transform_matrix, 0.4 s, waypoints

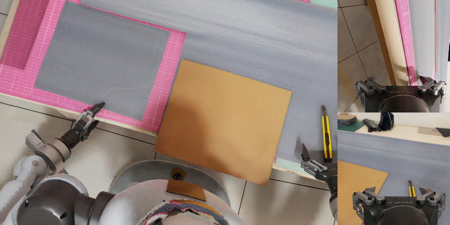R 297 -344 134, 78 21 -59, 26 -96 0, 102. L 257 297 -37, 79 -36 -49, 45 -20 87, 99. Camera 99 36 1211, 16 4 -99, 24 -97 0
right matrix: 0.570 0.263 0.779 0.297 0.154 -0.965 0.213 -0.344 0.807 -0.002 -0.590 0.134; gripper: 0.102
left matrix: 0.413 0.453 0.790 0.257 0.911 -0.199 -0.362 0.297 -0.006 0.869 -0.495 -0.037; gripper: 0.099

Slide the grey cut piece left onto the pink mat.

left matrix: 0.409 0.476 0.779 0.248 0.913 -0.215 -0.347 0.335 0.003 0.853 -0.522 -0.042; gripper: 0.096
